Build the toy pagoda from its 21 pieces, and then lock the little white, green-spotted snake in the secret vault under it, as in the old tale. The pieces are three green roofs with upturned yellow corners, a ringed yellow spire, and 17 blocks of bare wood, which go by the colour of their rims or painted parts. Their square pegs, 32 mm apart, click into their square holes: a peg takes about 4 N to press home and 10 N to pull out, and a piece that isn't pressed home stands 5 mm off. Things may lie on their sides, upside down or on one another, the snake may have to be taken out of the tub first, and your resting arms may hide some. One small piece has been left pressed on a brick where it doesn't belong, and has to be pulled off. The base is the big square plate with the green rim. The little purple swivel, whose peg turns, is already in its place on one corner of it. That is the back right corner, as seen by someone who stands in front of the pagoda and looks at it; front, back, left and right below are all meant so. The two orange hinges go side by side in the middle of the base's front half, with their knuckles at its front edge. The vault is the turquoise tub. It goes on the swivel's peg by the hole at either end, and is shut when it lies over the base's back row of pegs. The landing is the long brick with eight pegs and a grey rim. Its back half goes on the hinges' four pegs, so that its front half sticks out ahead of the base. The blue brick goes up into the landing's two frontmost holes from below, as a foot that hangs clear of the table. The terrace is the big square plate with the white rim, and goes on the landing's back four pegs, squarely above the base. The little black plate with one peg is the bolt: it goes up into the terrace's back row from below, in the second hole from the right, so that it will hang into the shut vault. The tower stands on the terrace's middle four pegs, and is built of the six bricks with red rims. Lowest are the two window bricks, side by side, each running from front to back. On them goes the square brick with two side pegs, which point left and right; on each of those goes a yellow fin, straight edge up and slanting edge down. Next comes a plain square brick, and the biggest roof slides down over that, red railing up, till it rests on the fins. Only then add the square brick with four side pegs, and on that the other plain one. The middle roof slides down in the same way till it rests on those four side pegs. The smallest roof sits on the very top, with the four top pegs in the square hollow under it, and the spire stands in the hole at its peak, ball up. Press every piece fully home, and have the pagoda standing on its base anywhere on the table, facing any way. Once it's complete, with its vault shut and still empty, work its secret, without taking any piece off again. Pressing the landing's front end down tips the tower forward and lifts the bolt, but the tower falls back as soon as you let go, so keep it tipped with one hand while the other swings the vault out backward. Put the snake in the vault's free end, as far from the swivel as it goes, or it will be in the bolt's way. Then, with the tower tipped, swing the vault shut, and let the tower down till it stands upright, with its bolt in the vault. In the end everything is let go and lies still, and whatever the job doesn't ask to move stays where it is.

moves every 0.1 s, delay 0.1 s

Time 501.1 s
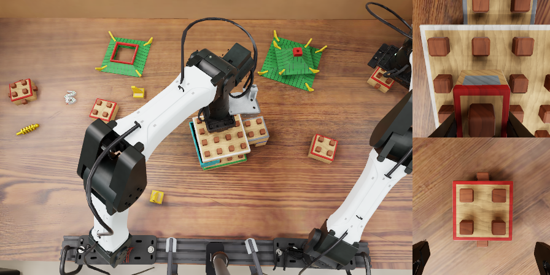C569 R635696372523592530578501437082 L508679324506600501528499404031

L501498500
L501498500
L500498500
L500498500
L501498500
L500498500
L501498500
L500498500
L500498500
L501498500
L501498500
L500498500
L500498500
L501498500
L501498500
L501498500
L501498500
L500498500
L501498500
L501498500
L501498500
L501498500
L501498500
L501498501
L502499502
L502499502
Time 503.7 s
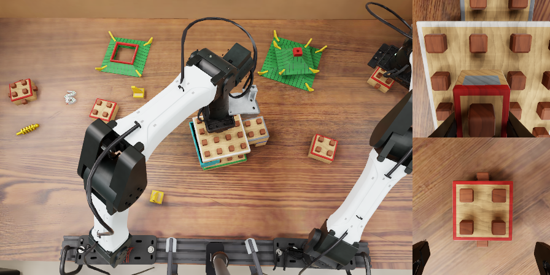C569 R635696372523592530578501437082 L507678324506600500528498404031

L502499502
L502499502
L502499502
L502499502
L501499501
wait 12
L501499501
hold
L502500501
L502500502501501499490
L502500501
L502500501
hold
hold
hold
hold
hold
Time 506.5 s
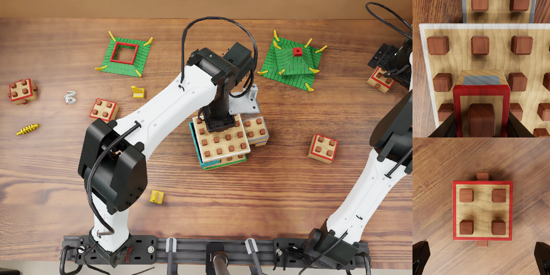C569 R635696372523592530578501437082 L508678324506600500528498404031

hold
hold
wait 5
L500502500
L500503499
